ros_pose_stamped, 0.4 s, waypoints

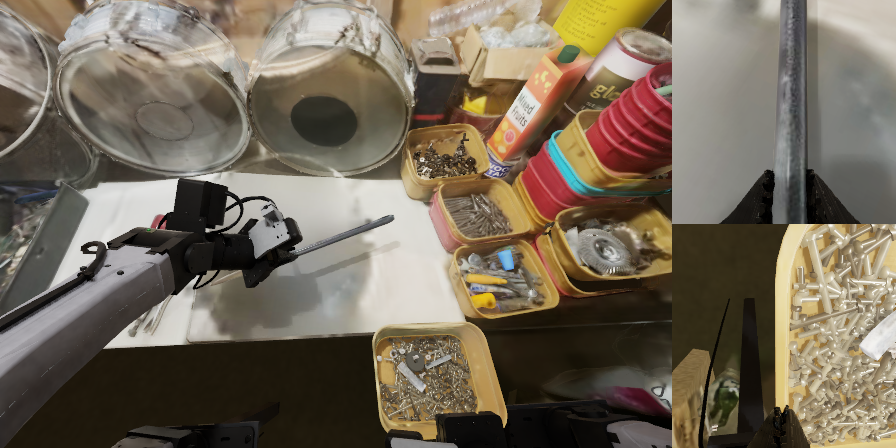R 20 -75 132, 17 0 -99, 99 -1 17, 2. L 309 149 105, 23 -69 -69, -94 -33 1, 15. Camera 102 81 593, 48 -4 -87, -5 -100 2
right_pose: {position: {x: 0.0205, y: -0.0753, z: 0.1321}, orientation: {x: 0.708, y: 0.701, z: 0.061, w: 0.061}}
right_gripper: {position: 0.0018}
left_pose: {position: {x: 0.3091, y: 0.1487, z: 0.1055}, orientation: {x: 0.751, y: -0.531, z: 0.318, w: 0.232}}
left_gripper: {position: 0.0150}

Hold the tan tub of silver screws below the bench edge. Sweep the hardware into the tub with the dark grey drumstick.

right_pose: {position: {x: 0.0632, y: -0.1012, z: 0.1744}, orientation: {x: 0.707, y: 0.702, z: 0.065, w: 0.066}}
right_gripper: {position: 0.0000}
left_pose: {position: {x: 0.3171, y: 0.1524, z: 0.0749}, orientation: {x: 0.745, y: -0.544, z: 0.311, w: 0.229}}
left_gripper: {position: 0.0114}
